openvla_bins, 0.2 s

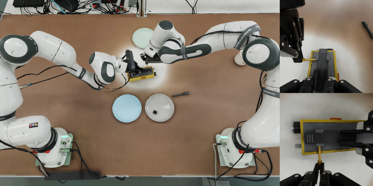R 48 -214 1145, -23 37 90, -96 9 -28, 8. L 8 -151 1111, 75 10 66, 17 93 -34, 19. Camera 1055, -1 -35 -94

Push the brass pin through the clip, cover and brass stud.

129 129 126 128 128 128 0 128 128 128 128 128 128 0
